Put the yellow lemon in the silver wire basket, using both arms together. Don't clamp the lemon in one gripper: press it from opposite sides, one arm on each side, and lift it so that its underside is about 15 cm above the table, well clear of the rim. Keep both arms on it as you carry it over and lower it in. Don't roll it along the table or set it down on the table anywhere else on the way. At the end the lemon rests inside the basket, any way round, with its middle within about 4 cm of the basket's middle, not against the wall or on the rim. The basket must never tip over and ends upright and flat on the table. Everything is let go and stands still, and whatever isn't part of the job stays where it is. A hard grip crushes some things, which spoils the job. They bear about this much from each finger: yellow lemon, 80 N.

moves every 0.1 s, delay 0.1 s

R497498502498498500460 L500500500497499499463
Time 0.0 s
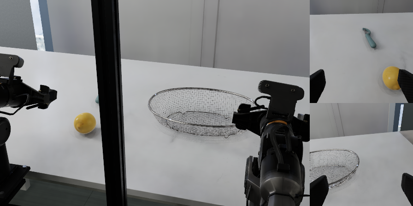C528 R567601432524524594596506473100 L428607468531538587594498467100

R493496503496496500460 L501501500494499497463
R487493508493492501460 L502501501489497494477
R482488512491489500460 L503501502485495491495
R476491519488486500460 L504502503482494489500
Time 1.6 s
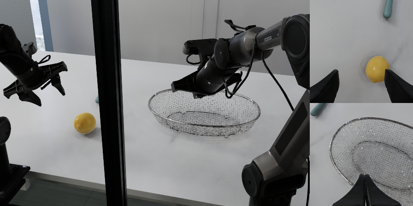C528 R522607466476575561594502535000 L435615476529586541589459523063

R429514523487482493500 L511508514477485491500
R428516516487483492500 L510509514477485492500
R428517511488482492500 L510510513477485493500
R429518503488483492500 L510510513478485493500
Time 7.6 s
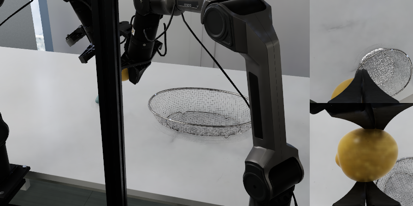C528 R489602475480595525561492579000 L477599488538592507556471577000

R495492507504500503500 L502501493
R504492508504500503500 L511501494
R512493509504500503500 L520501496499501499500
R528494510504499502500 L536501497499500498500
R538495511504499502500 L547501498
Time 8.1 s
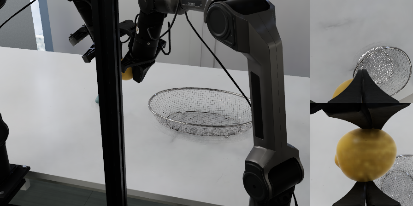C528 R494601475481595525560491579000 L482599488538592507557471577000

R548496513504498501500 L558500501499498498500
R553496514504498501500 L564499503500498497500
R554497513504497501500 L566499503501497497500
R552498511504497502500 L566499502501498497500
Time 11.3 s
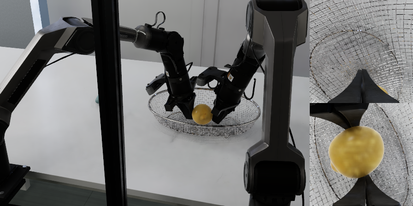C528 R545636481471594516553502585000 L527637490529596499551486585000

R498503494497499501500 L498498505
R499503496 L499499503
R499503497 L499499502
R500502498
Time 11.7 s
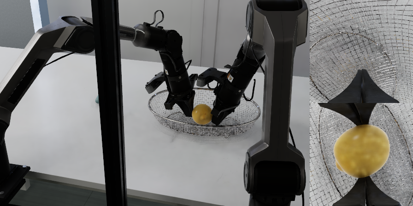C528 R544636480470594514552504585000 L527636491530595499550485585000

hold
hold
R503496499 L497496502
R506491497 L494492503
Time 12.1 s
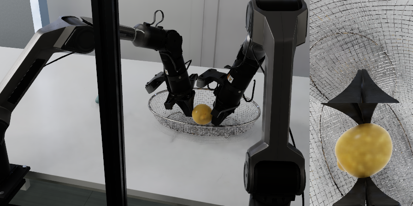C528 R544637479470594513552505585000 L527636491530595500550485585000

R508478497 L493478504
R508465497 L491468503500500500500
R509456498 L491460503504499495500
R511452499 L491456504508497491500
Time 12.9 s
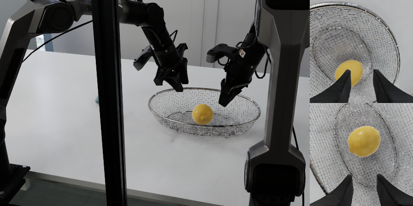C528 R550614476471594521554498584046 L520612496544588515542464583045

R511472497511505496540 L497474504509499489540
R508478500509504497537 L500481502507499491538
R507486503507504497521 L502490501503500494522
R506492504505503498507 L502496500501500497508
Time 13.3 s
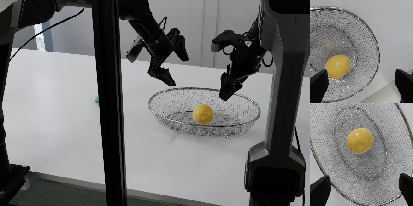C528 R552607474474592528556490582099 L519605497553581523538453580099

R505495504504502498500
R505495504503502498500
R505495505503502498500
R505495505503502498500
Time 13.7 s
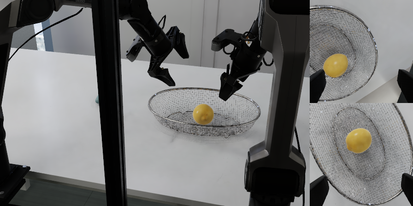C528 R552607474475592529557490582099 L519605497554581523538452579099

R504495504503501498500
R502496503
R501498502
hold
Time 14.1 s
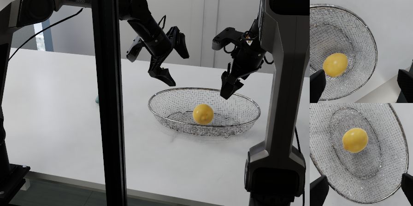C528 R553606475476592531557487581099 L519605497554581523537452580099

hold
hold
hold
hold
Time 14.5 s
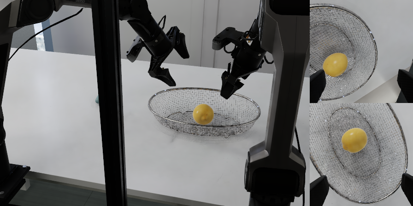C528 R553606475477592532557487581099 L519605497554581523537452580099

hold
hold
hold
hold
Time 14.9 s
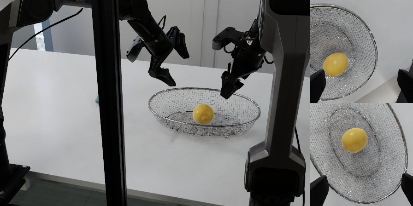C528 R553606475477592532557487581099 L519605497554581523537452580099

hold
hold
hold
hold
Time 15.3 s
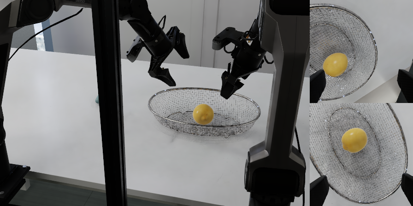C528 R553606475477592532557487581099 L519605497554581523537452580099

done
